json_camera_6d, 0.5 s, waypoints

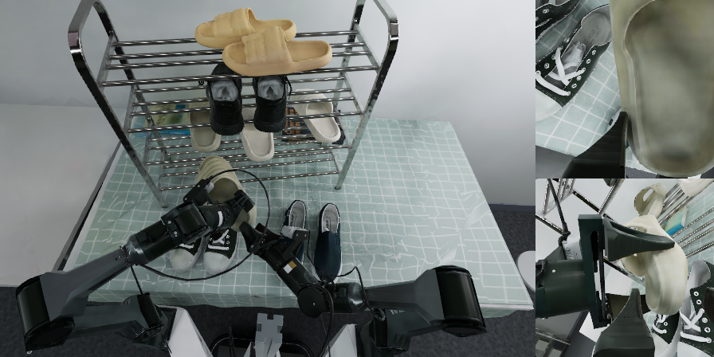R -37 123 717, -63 -58 52, 51 20 84, 61. L -79 89 740, 32 4 95, 72 -66 -22, 85. Camera 907, 3 -57 -82
{"right": {"position": [-0.037, 0.123, 0.717], "rotation": [0.589, -0.790, -0.171, 0.510, 0.198, 0.837], "gripper": 0.061}, "left": {"position": [-0.079, 0.089, 0.740], "rotation": [-0.618, -0.748, 0.241, 0.717, -0.662, -0.217], "gripper": 0.085}}

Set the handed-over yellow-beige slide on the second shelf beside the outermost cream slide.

{"right": {"position": [-0.057, 0.111, 0.728], "rotation": [0.583, -0.797, -0.161, 0.502, 0.197, 0.842], "gripper": 0.060}, "left": {"position": [-0.078, 0.090, 0.739], "rotation": [-0.616, -0.750, 0.242, 0.719, -0.660, -0.218], "gripper": 0.074}}
